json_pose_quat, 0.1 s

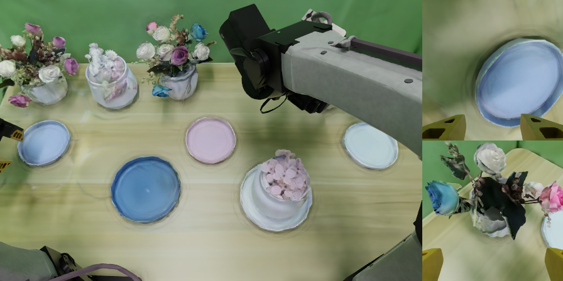R 379 -169 154, 54 -61 -57, -73 -68 3, 76. L 256 415 62, 24 -12 -96, 89 -36 27, 40. Camera 1 2 589, 48 2 -88, 3 -100 -1
{"right": {"position": [0.379, -0.169, 0.154], "rotation": [0.197, 0.817, -0.347, 0.417], "gripper": 0.076}, "left": {"position": [0.256, 0.415, 0.062], "rotation": [0.117, 0.823, 0.552, 0.070], "gripper": 0.040}}

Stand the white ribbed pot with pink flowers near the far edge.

{"right": {"position": [0.335, -0.135, 0.181], "rotation": [0.097, 0.916, -0.225, 0.319]}}
